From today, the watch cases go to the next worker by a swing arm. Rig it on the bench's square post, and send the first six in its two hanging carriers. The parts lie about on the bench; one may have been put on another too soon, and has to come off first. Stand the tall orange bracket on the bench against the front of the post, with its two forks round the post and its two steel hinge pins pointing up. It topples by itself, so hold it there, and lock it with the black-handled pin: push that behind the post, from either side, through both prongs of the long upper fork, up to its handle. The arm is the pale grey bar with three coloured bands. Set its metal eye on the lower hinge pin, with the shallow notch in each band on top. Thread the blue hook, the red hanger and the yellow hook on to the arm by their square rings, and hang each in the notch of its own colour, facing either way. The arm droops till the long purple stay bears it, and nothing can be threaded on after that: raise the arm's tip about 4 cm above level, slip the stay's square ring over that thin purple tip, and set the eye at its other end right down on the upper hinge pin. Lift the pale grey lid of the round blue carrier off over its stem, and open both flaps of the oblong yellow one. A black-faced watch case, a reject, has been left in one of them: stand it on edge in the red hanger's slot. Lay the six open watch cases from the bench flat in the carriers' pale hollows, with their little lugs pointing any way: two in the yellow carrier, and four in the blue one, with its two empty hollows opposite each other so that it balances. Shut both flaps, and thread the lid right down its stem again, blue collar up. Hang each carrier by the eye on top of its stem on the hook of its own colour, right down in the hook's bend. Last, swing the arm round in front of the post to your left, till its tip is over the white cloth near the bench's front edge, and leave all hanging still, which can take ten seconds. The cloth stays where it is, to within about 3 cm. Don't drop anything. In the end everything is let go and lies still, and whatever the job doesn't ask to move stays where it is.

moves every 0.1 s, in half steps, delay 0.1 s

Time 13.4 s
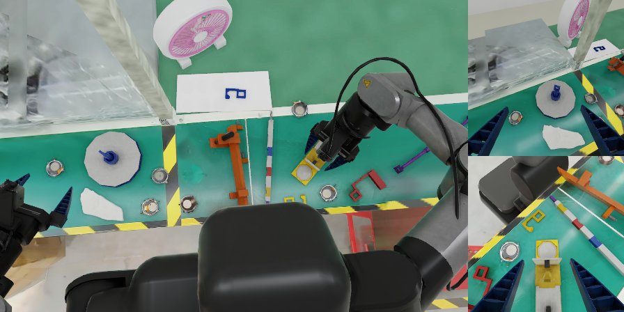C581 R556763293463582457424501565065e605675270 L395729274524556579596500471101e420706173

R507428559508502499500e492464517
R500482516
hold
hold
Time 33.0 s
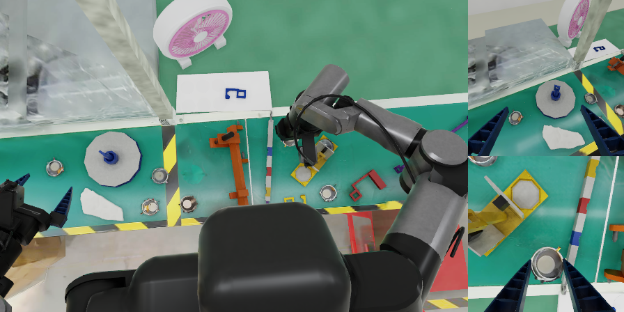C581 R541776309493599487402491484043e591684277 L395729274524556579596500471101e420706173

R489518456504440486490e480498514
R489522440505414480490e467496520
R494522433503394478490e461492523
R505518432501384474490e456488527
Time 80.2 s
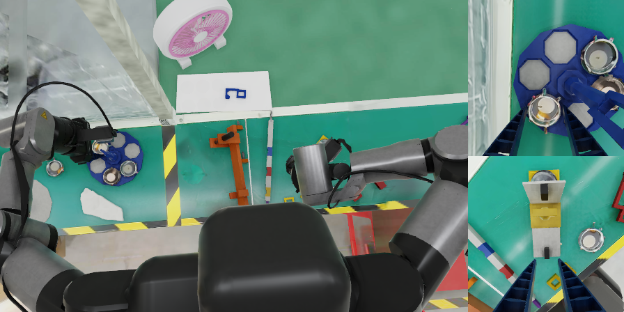C581 R549774282511599513577500436030e599674276 L403786305529596505517500402050e398693244

L504504513
L499502508
L490500503
L486500500
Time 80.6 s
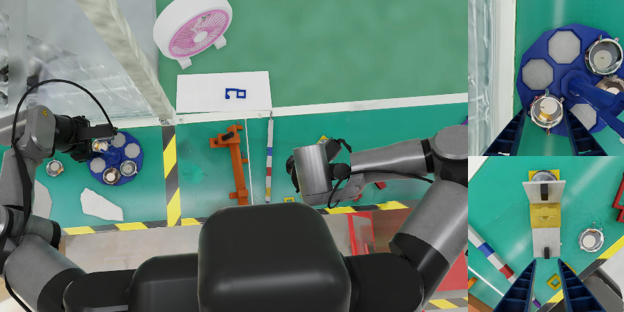C581 R549774282511599513577500436030e599674276 L403787306529596505517500401050e399693245

L488500500
L502498496
L513498494
L516500488
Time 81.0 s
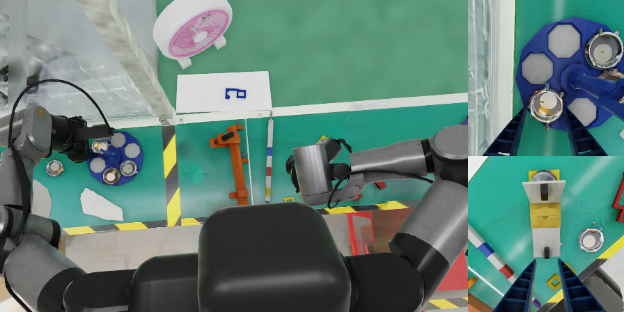C581 R549774282511599513577500436030e599674276 L402786306529596505517500401050e399693245

L514500488
L501500490e489488493
L489500493e492486499
L483500492
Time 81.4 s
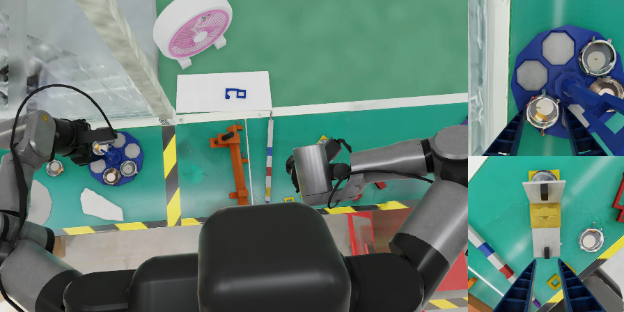C581 R549774282511599513577500436030e599674276 L403786304529596505517500401050e397692243

L486500496
L492500497
hold
L503456508
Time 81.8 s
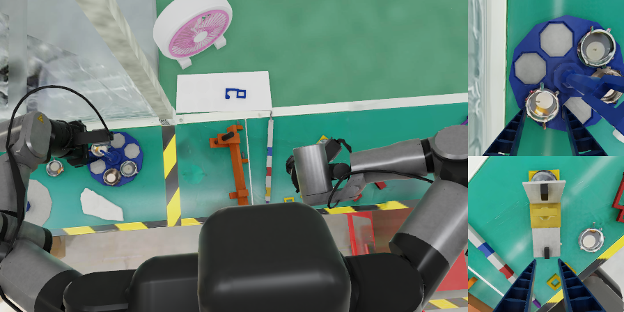C581 R549774282511599513577500436030e599674276 L401787303529596505517500401050e396691243

L504412515
L500434514
L499480506
hold
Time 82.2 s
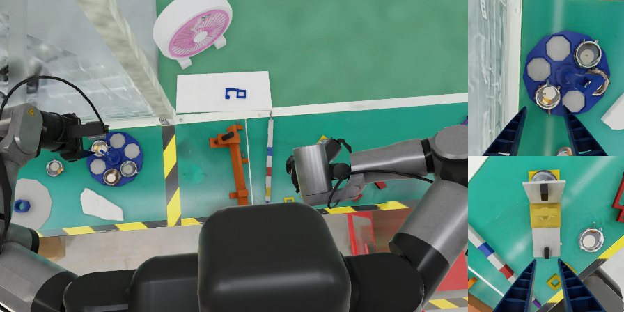C581 R549774282511599513577500436030e599674276 L401775305528596505517500401050e393686241

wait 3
L485504490496494503500e499500496
L440510468490482519500e492498485
L388510445485470538500e483492472
L363502434484466546500e480488465
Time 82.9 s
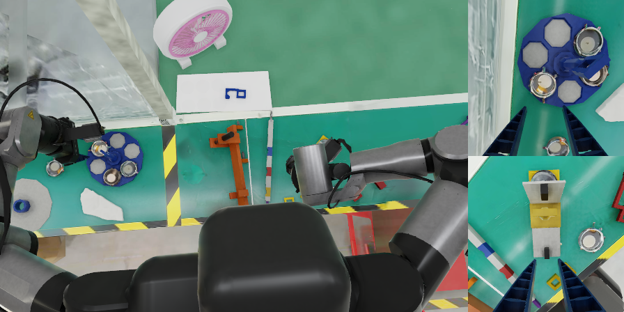C581 R549774282511599513577500436030e599674276 L393777300519598502527497404050e392686240

L373492439488468543500e484490470
L414490461494478530500e489492478
L466494486498492512500e495496489
L494498499
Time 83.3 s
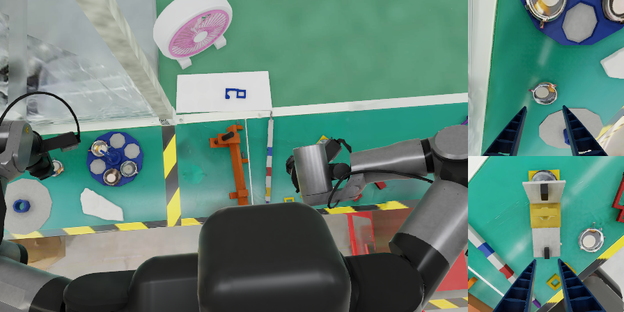C581 R549774282511599513577500436030e599674276 L371776290494600496545499411050e389684234

hold
hold
hold
L498510500500500500516
L498524498500500500516
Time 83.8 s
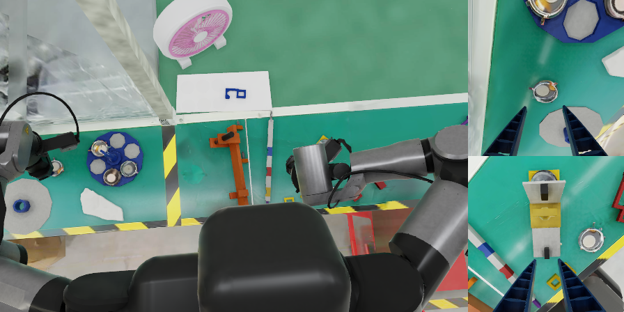C581 R549774282511599513577500436030e599674276 L371776290493600496545500411054e389685234

L500530498500500500509
L500530498
L498518500
L500518500500498502500e503496510
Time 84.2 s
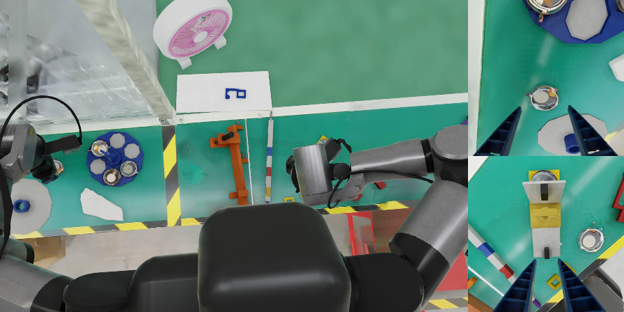C581 R549774282511599513577500436030e599674276 L371782290493600496546499411066e391687235

L498524502e505500511
L496528498
L498528498
L500518500
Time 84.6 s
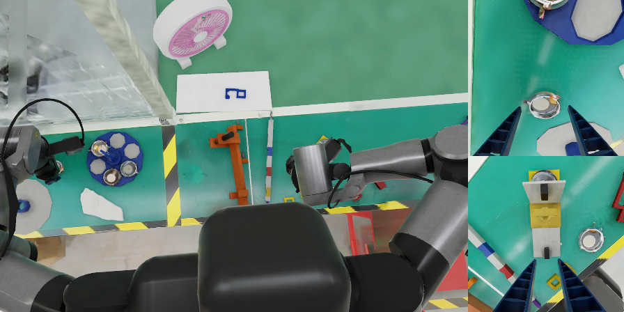C581 R549774282511599513577500436030e599674276 L370787289492600496547500412066e392688237

L500506502500500500460
L500500502500500500460
L500500502500500500460
L500500502500500500460
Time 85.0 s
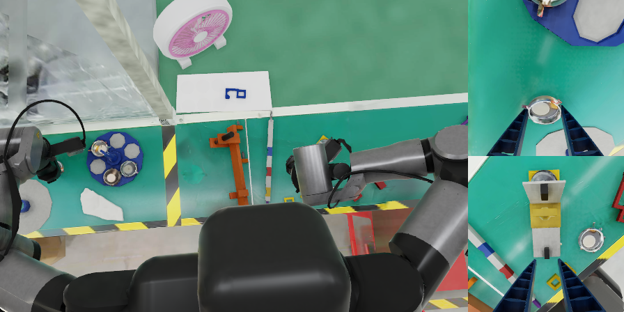C581 R549774282511599513577500436030e599674276 L370788289492600496547500412044e393689238

L500500500500500500460
L500500500500500500460
L500474500
L500450500
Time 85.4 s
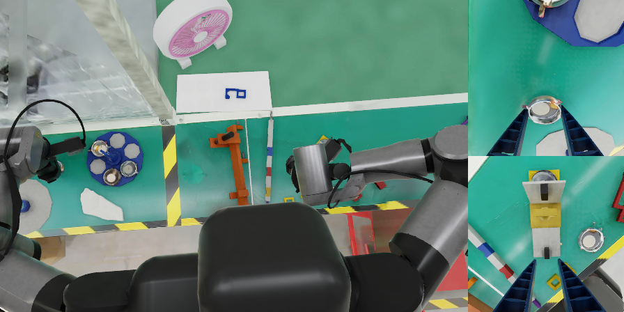C581 R549774282511599513577500436030e599674276 L371788289493600495547499412044e392689237

L496438501
L498440502
L498464502
L500488502e494482499
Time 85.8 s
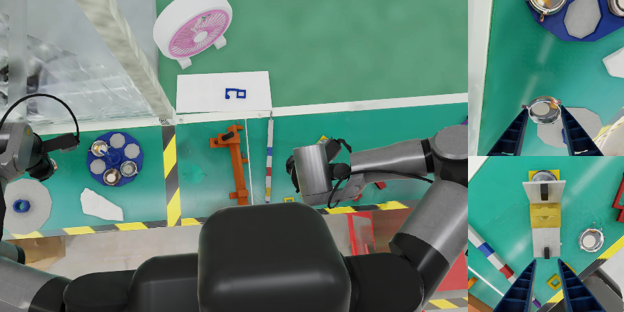C581 R549774282511599513577500436030e599674276 L370777289492600495547500412044e389683235

Le496488501
hold
hold
hold
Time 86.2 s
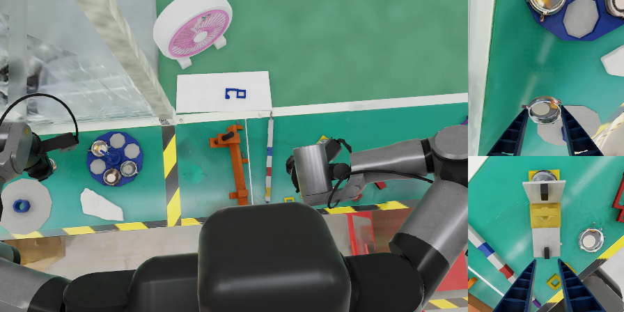C581 R549774282511599513577500436030e599674276 L371776289492600495547499412044e388681235

L503498504502498500490e500498500
L510496513502490498490e501500504
L523492523504480497490e504502513
L536488535506470497490e508504517
L545484542506464497490e509504521
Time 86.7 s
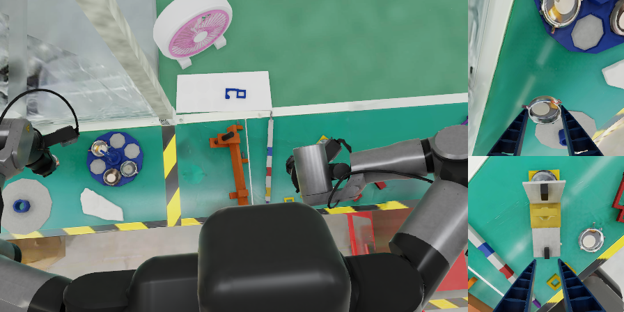C581 R549774282511599513577500436030e599674276 L374775292494600497557501418044e389681237

L548478548507462495490e511504526
L550476549507462495490e513502526
L550476549507462495490e511502524
L547476544507464495490e511502524
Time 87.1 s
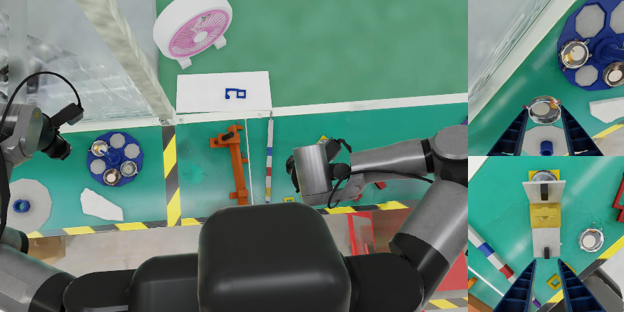C581 R549774282511599513577500436030e599674276 L384771301498600500579502438044e391682241

L540478537505470495490e510500519
L531484528504478497490e508500515
L520490517502486498490e505500509
L509496507e503500504
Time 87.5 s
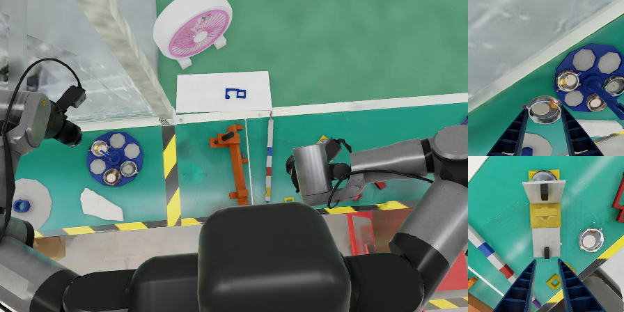C581 R549774282511599513577500436030e599674276 L391767308500600503590501456044e393682245

L501498504
hold
hold
hold
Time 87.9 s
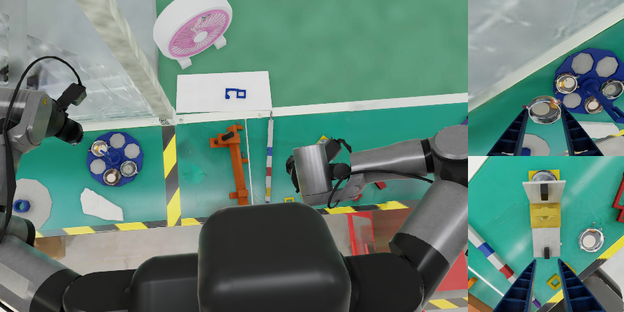C581 R549774282511599513577500436030e599674276 L392767309500600503590501457044e394683246

hold
L512510500e504506501
L544534504500494500490e513524506
L584560509500488498490e527542511
L606570507502488496490e535550512
L602560505502490496490e533546508
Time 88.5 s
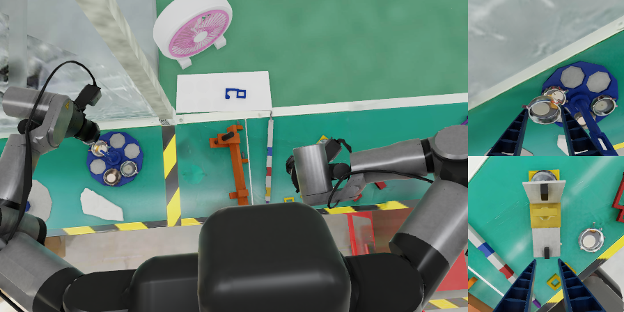C581 R549774282511599513577500436030e599674276 L403775310500600504593501463044e397687247

L572540501502494496490e524530505
L532516500e510512501
L504504499
hold
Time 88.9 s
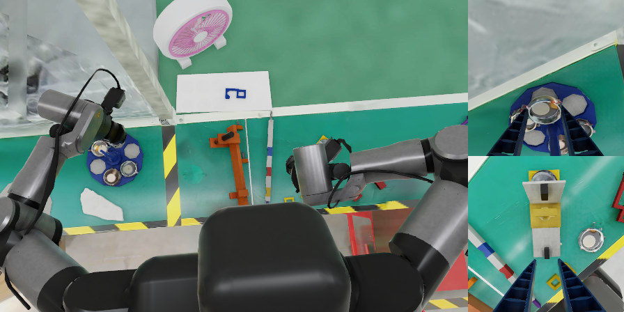C581 R549774282511599513577500436030e599674276 L415781311502600506594500467044e401693248

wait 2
L498512500
L498524500
L500526498
L500520498
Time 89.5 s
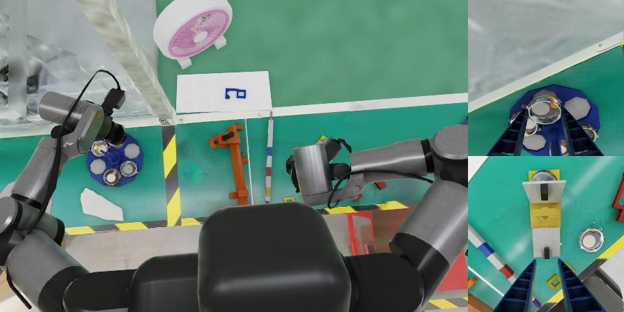C581 R549774282511599513577500436030e599674276 L414784311502600506594500467044e401694248

L500514498e501492508
L499508494e494488503
L493500489
L497498492500500500514
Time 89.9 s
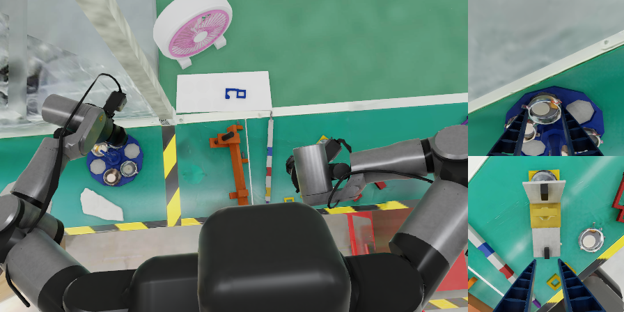C581 R549774282511599513577500436030e599674276 L414787310502600506594500467044e401693249

L501500494498500500506
L500502498
hold
hold
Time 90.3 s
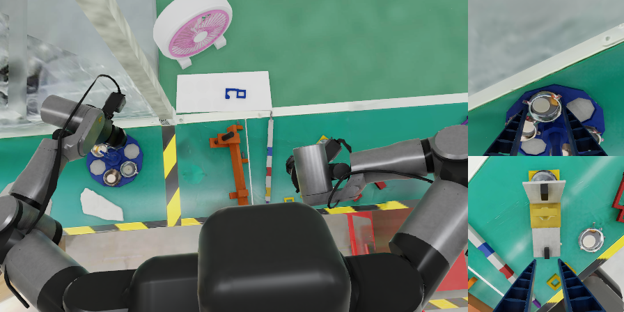C581 R549774282511599513577500436030e599674276 L414787309502600505594500467050e401693248

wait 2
L507500495
L511502491
L506502497
L505502505
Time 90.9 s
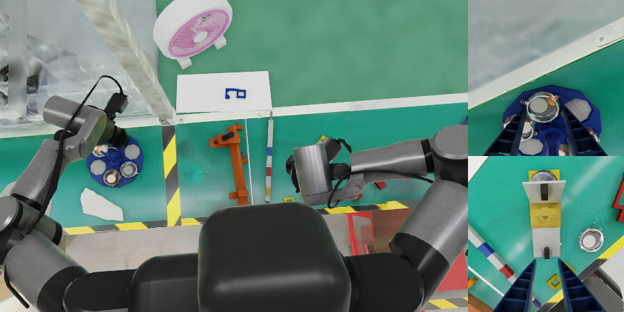C581 R549774282511599513577500436030e599674276 L415787309502600505594500467050e401693248

L507500511
L506500513
L495500505e497488508
L486500496e490484501
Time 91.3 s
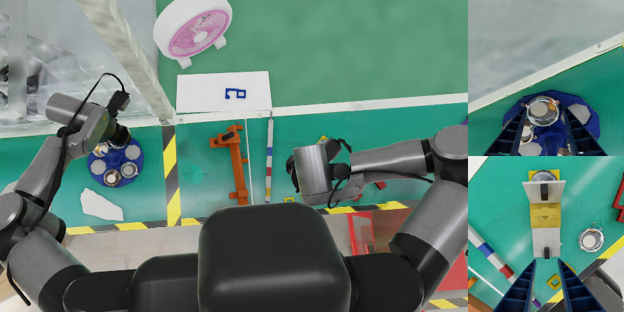C581 R549774282511599513577500436030e599674276 L416787311502600505594499467050e402693250

L477498493
L479498493
L488500500
L497500510
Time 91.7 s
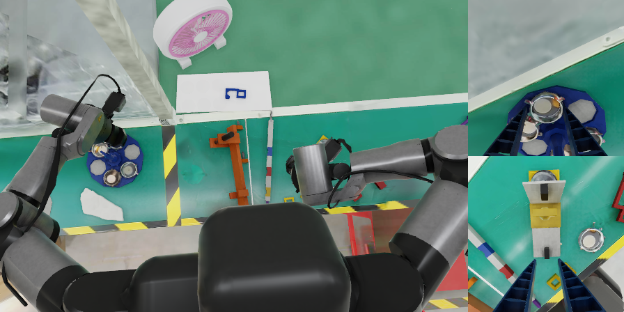C581 R549774282511599513577500436030e599674276 L413787310502600505594500467050e401691250

L502500514
L504498515
L501498508
hold
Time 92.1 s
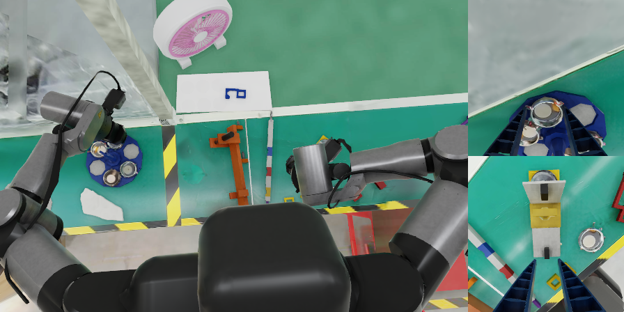C581 R549774282511599513577500436030e599674276 L413787312502600505594500467050e402691251

L505456495
L509412491
L502436498
L500480502e488480498
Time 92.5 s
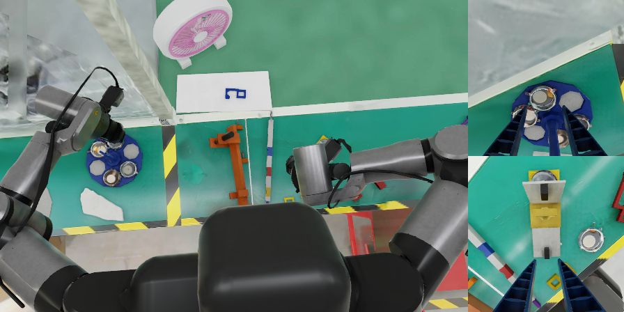C581 R549774282511599513577500436030e599674276 L415777311502600505594500467050e398687250

Le496490501
hold
hold
hold
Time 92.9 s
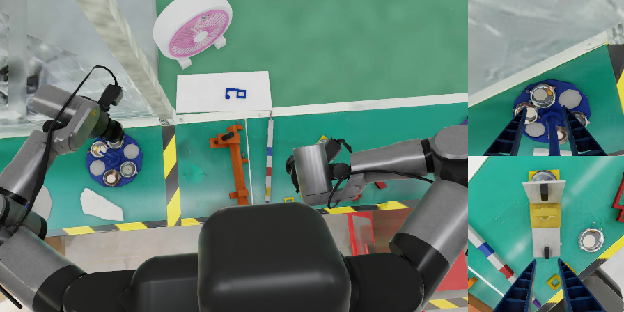C581 R549774282511599513577500436030e599674276 L415776311502600505594500467050e397685250

L500500500500498498500e497500496
L504500499503496490500e494506487
L508500497506492483500e489514472
L507498495507488477500e485518460
L502494496512486471500e484520452
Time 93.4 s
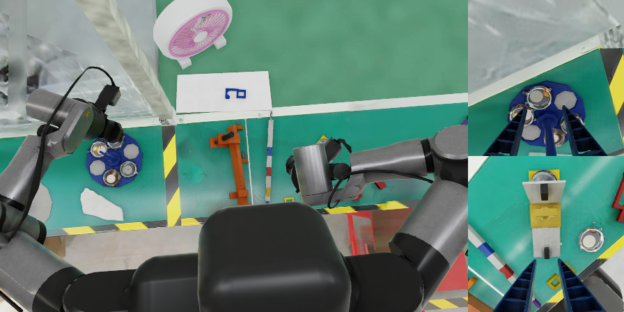C581 R549774282511599513577500436030e599674276 L416776311511599508595492470050e396687246

L490486499516482472500e482520439
L474478499518478472500e480518433
L458468501521476474500e481514429
L437462500523474479500e481510425
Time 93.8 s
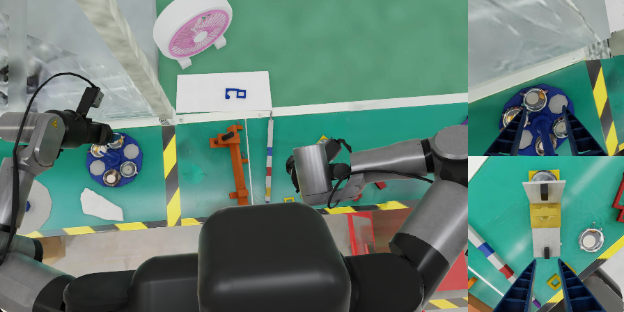C581 R549774282511599513577500436030e599674276 L414772311529593522595475480050e392691234

L426458497524476483500e485504426
L416454493524476489500e487500430
L414454491521478495500e490496436
L423458490518482498500e493494447
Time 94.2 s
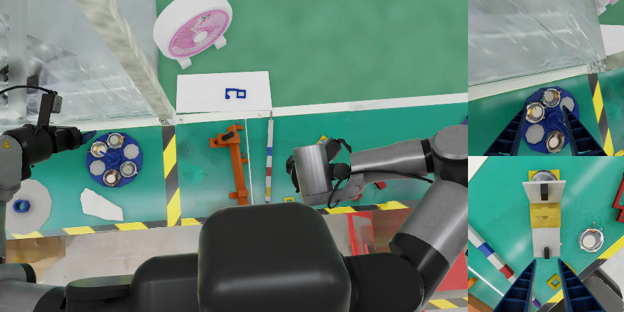C581 R549774282511599513577500436030e599674276 L399763311533584543594467491050e389691220

L439466490514486500500e495494459
L463480491510492501500e497496473
L484492496e500498488
L496498498
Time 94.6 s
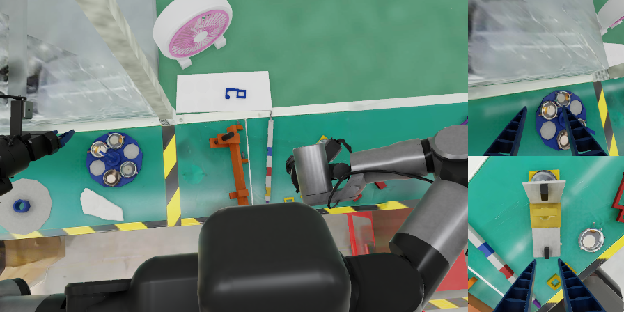C581 R549774282511599513577500436030e599674276 L389757310530579553595468495050e389691213

hold
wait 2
L494508497502496500500e505508493
L484532482510490501500e520532466
L464562453518482504500e543558429
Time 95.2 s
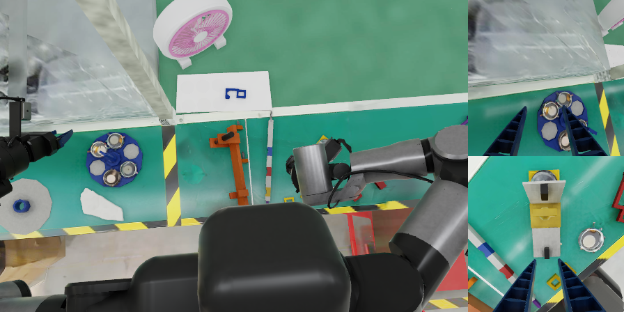C581 R549774282511599513577500436030e599674276 L388758309528578556595469496050e390693210

L432582413521468511500e566568395
L396584368518456520500e587560374
L372576318508450529500e601542368
L369556290502450534500e604522378
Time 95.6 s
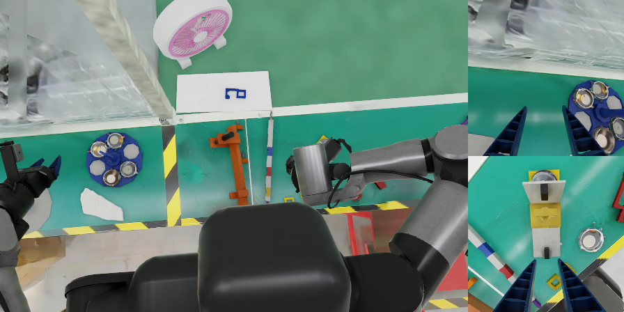C581 R549774282511599513577500436030e599674276 L372773289504571570597480515050e404704191

L391534299494458533500e593504403
L431516358493472523500e560498441
L473502440497488510500e525498477
L496500487
